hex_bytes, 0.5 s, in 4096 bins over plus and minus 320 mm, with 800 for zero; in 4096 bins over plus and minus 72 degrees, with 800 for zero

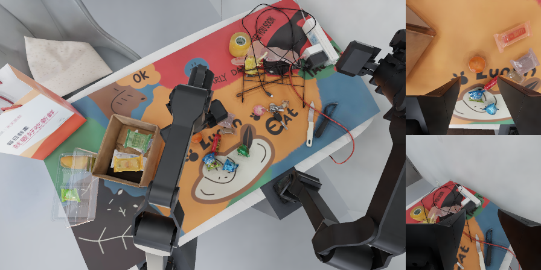R 395 444 275, 29 61 74, 93 0 -37, 49. L -21 651 160, 0 100 -1, 86 0 51, 55. Camera 751, 0 98 22, 100 0 0

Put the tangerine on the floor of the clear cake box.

8008008008008008006CC80880B8A28008008005D6
